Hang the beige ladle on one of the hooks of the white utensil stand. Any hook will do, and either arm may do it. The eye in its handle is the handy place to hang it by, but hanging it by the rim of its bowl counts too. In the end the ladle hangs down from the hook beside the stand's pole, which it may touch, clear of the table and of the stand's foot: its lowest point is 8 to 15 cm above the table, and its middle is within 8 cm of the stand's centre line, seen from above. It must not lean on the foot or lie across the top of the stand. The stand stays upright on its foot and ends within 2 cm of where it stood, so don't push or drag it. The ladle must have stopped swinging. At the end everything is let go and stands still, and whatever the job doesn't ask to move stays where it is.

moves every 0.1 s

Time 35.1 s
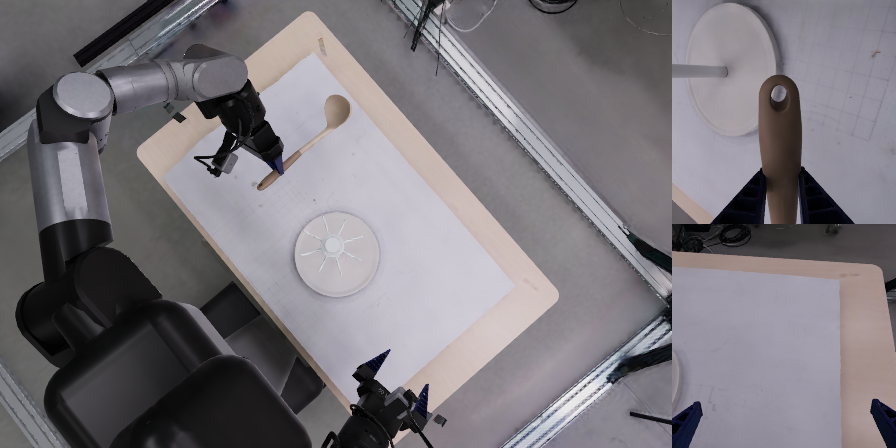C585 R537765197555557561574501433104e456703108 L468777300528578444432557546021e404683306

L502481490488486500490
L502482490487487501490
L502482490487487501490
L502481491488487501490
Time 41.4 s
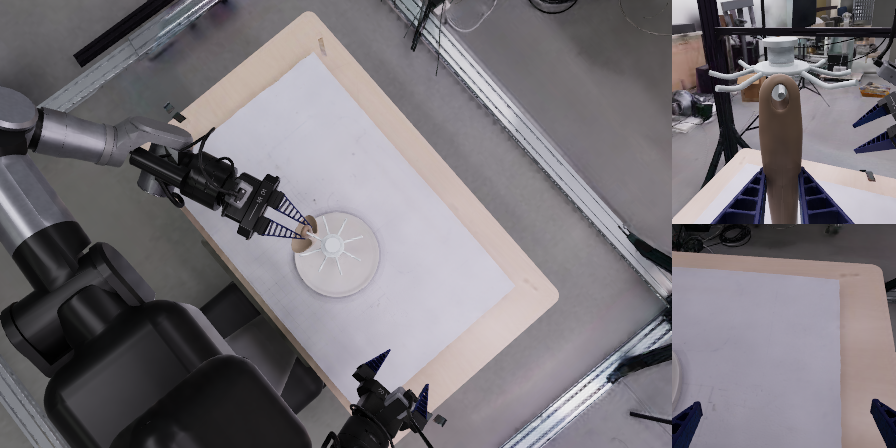C585 R537765197555557561574501433104e456703108 L488724263588500453453502412021e378675297

L504502497
L503502497
L503503497
L503503497
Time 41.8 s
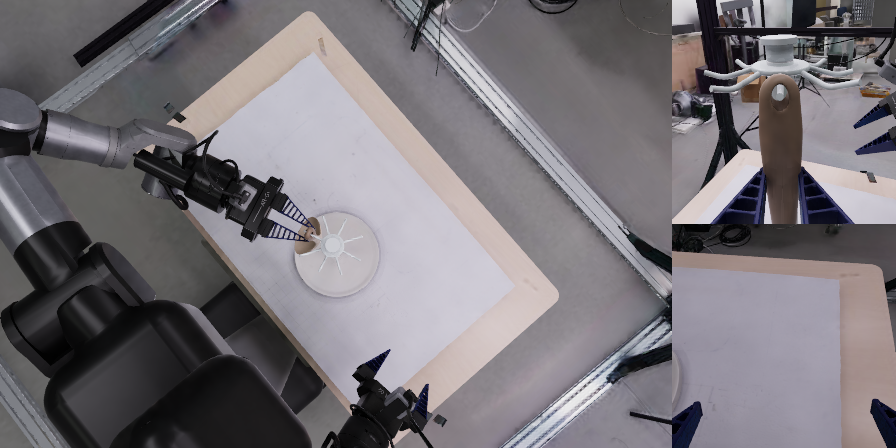C585 R537765197555557561574501433104e456703108 L490724262588499453453502412021e379677297

L503503498
L503504499
L502504499
L501503500
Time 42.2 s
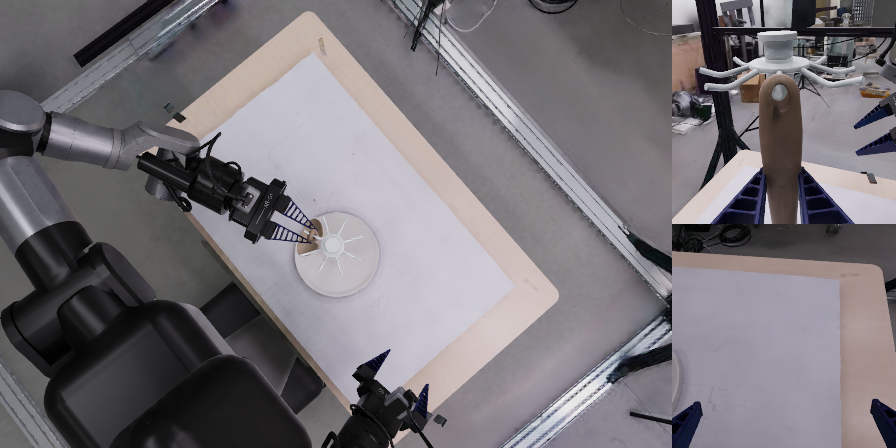C585 R537765197555557561574501433104e456703108 L491725262588499453453502412021e379679297

L500502500
L500502501
L500502501
L500502500
hold
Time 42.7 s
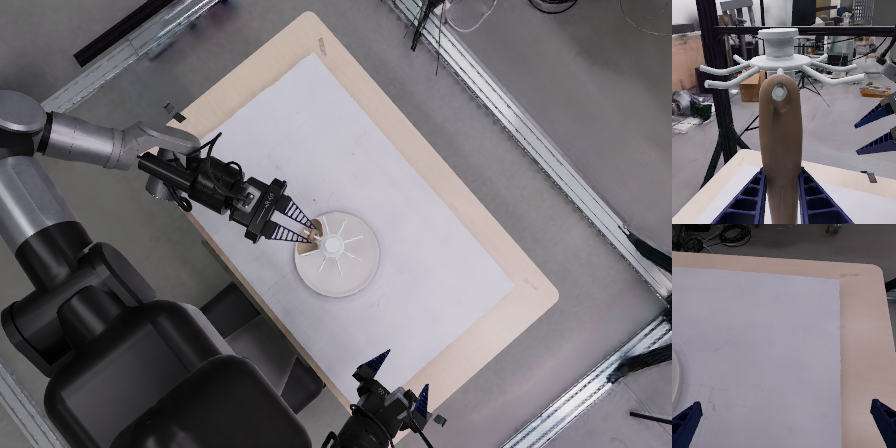C585 R537765197555557561574501433104e456703108 L491726262588499453453502412021e379679297

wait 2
L499500501499499500540
L499500501499499500540
L494500503500500500540
L489499506500500500530
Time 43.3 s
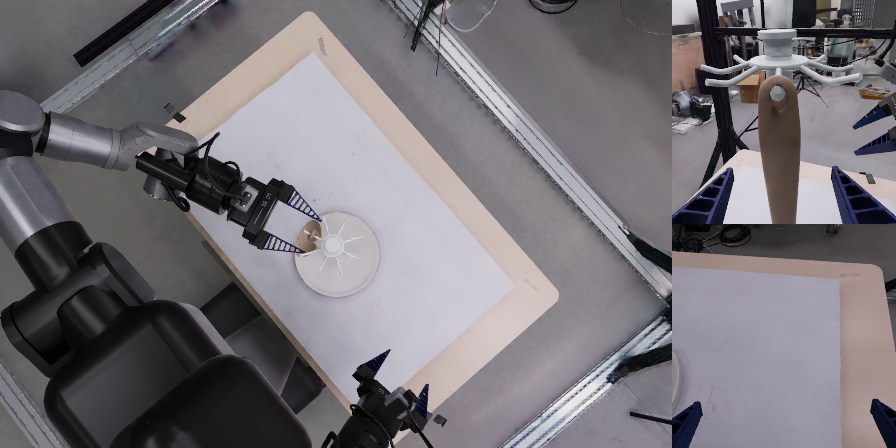C585 R537765197555557561574501433104e456703108 L489725262588499453453501412068e379678296

L486501509500500500516
L487501508500500500507
L488502508
L490501506
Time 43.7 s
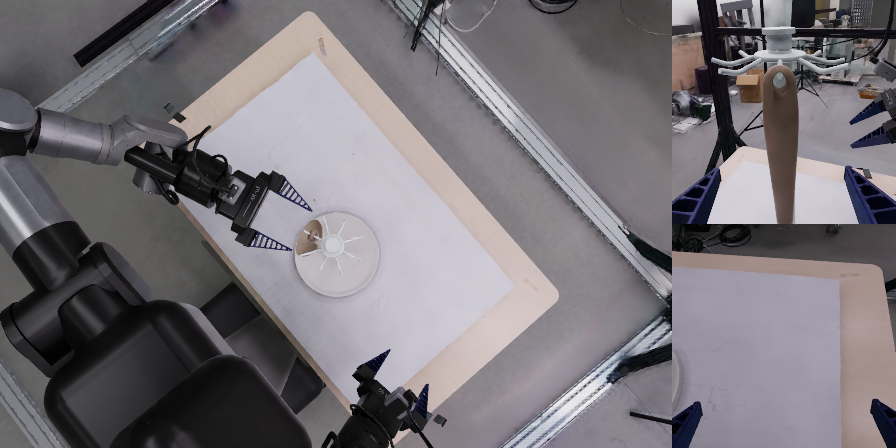C585 R537765197555557561574501433104e456703108 L484725265588499453453501412079e378675296

L490501506
L490501506
L491501506
L492501506
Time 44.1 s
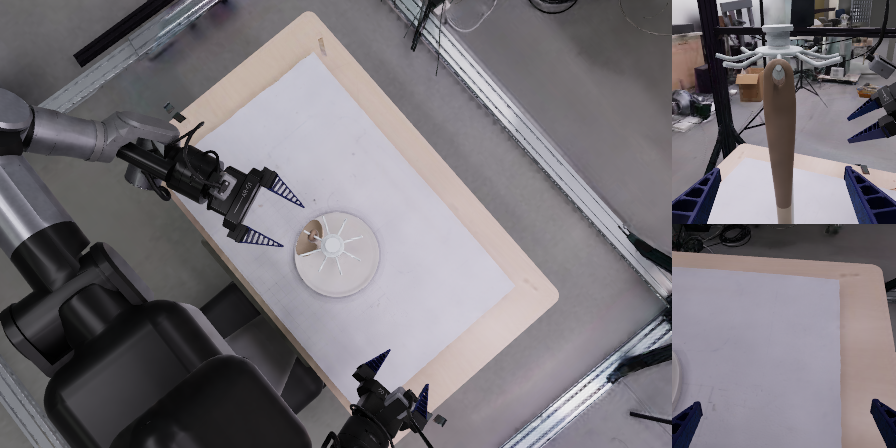C585 R537765197555557561574501433104e456703108 L481726267588499452452501412079e377673296

L493501505
L493501505
L494500505
L494500505
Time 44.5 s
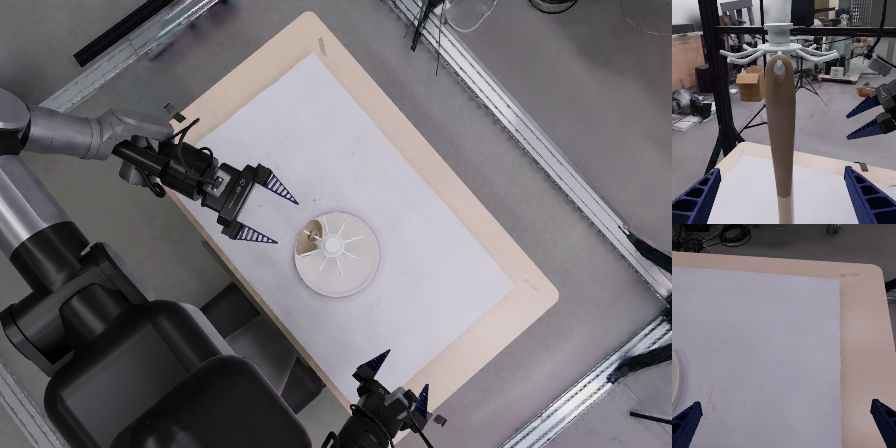C585 R537765197555557561574501433104e456703108 L478726268588499452452501412079e376671296

L495500504
L495501503
L496500503
L496500504
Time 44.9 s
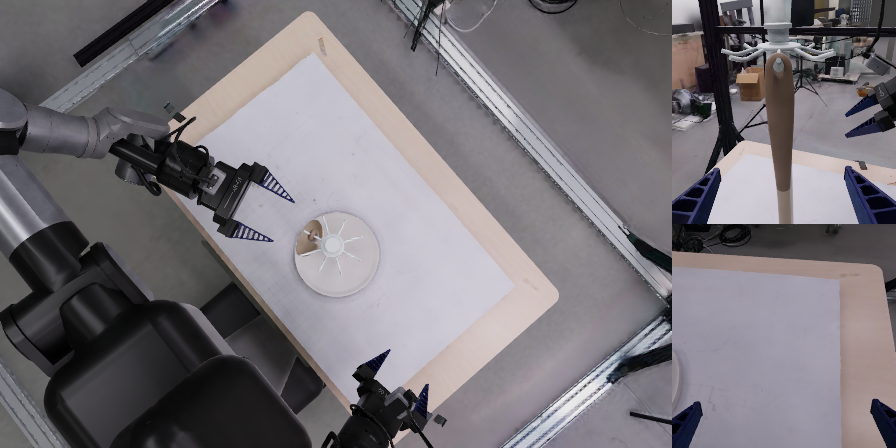C585 R537765197555557561574501433104e456703108 L476726269588499452452501412079e376671296

L495500504
L495501504
L496500504
L496500504
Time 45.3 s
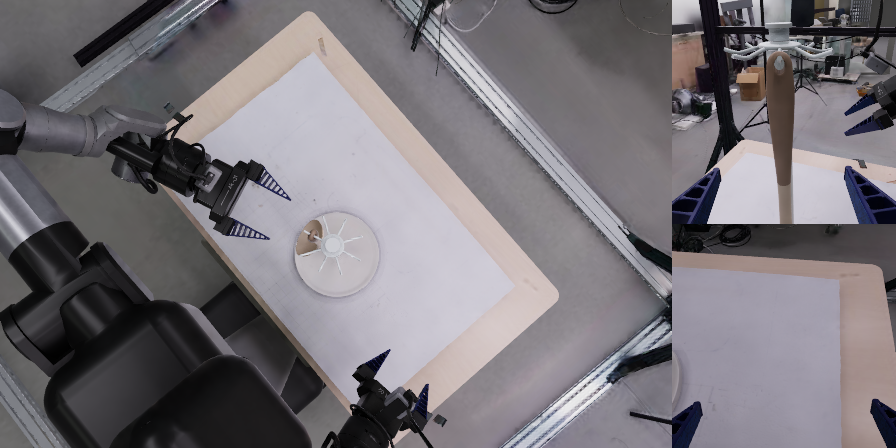C585 R537765197555557561574501433104e456703108 L475726270588499452452501412079e376670296

L495500504
L495501504
L496500503
L498500502
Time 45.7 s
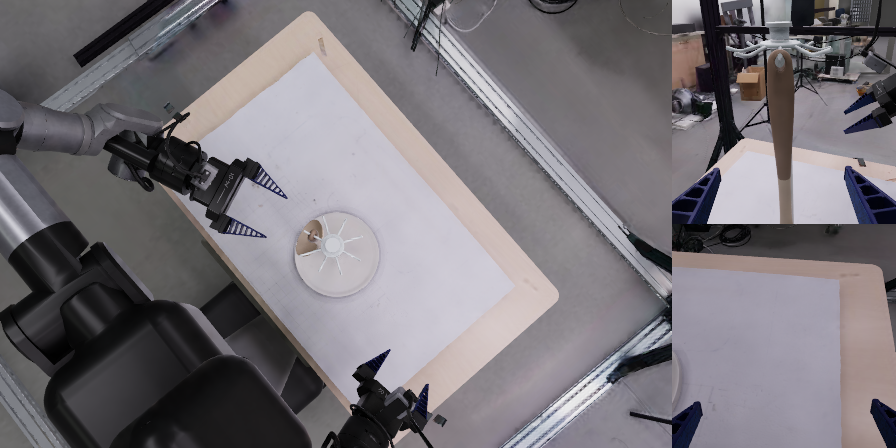C585 R537765197555557561574501433104e456703108 L473726271588499453453501412079e376669296

hold
hold
hold
hold
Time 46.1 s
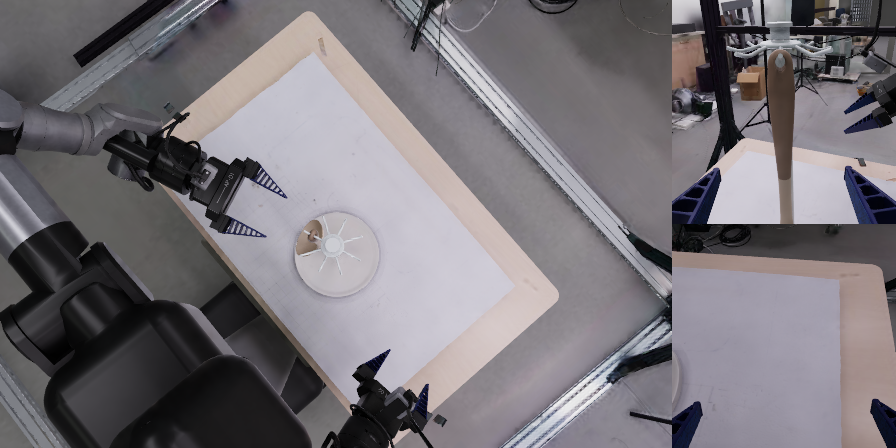C585 R537765197555557561574501433104e456703108 L473726271588499453453501412079e376669296

hold
hold
hold
hold
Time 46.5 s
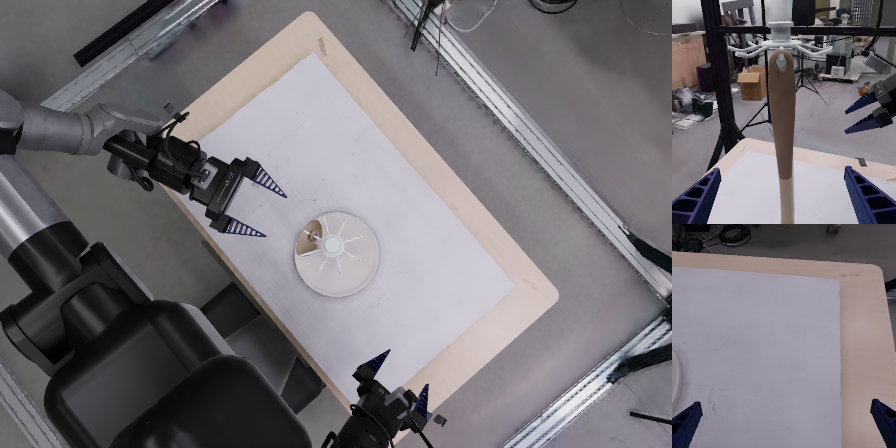C585 R537765197555557561574501433104e456703108 L473726271588499453453501412079e376669295

hold
hold
hold
hold
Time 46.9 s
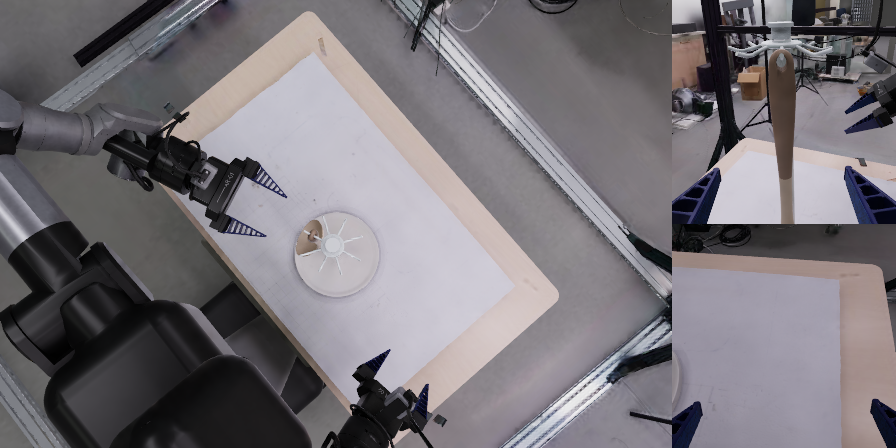C585 R537765197555557561574501433104e456703108 L473726271588499453453501412079e376669295

done
